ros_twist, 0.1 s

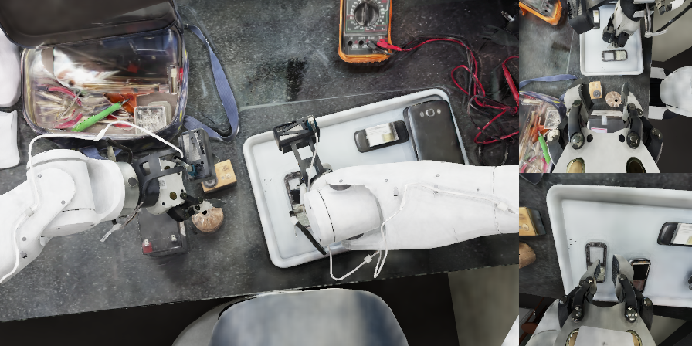R 368 -96 45, 34 8 -94, 22 -97 0, 21. L 364 71 163, 8 -76 -65, -99 -12 2, 52. Camera 192 17 1148, 18 -2 -98, -11 -99 0

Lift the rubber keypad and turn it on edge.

right_twist: {linear: {x: -0.002, y: 0.008, z: -0.013}, angular: {x: 0.04, y: -0.01, z: -0.19}}
right_gripper: {position: 0.020}
left_twist: {linear: {x: 0.000, y: 0.000, z: 0.000}, angular: {x: 0.00, y: 0.00, z: 0.00}}
left_gripper: {position: 0.051}
